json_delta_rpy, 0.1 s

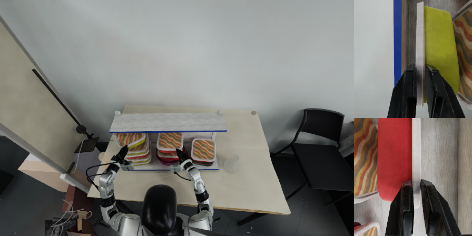R 366 -43 217, 84 53 -10, 10 1 99, 9. L 340 224 292, 95 -31 0, 0 0 -100, 9. Camera -78 -62 1016, 65 3 -76, 2 -100 -1

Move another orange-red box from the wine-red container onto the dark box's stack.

{"right": {"position": {"x": -1.0, "y": -9.9, "z": 0.7}, "rotation": {"roll": 0.2, "pitch": -0.2, "yaw": 0.1}, "grip": 0.00}, "left": {"grip": 0.00}}
